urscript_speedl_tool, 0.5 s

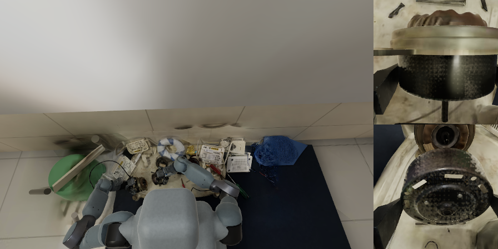R -214 1448 269, -62 76 -17, -36 -8 93, 93. L -347 1495 228, 65 75 14, 33 -11 -94, 92. Camera 1548, 1 89 45, 100 -1 0

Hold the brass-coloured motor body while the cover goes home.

speedl(in_tool([-0.004, -0.002, 0.021, 0.00, 0.00, 0.00]), a=5) # right
rq_move(54) # right
speedl(in_tool([0.049, 0.014, 0.069, -0.06, -0.01, 0.08]), a=5) # left
rq_move(65) # left
